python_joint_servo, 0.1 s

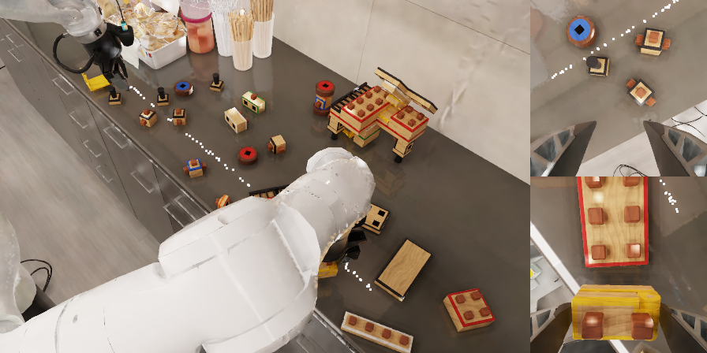R joints 36 -63 -67 -82 83 40 42, 469 -247 49, -1 0 -100, 84 -54 -1, 63. L joints -66 -46 92 -94 -100 41 -25, 450 409 130, 26 1 -97, -46 -88 -13, 43. Camera 133 -458 807, 42 46 -78, 74 -67 0
right.servo_j([0.620, -1.093, -1.174, -1.439, 1.444, 0.696, 0.727])
right.gripper.move(0.063)
left.servo_j([-1.145, -0.803, 1.610, -1.634, -1.737, 0.708, -0.430])
left.gripper.move(0.043)

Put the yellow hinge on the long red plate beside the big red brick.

right.servo_j([0.604, -1.178, -1.131, -1.363, 1.458, 0.721, 0.775])
right.gripper.move(0.021)
left.gripper.move(0.044)
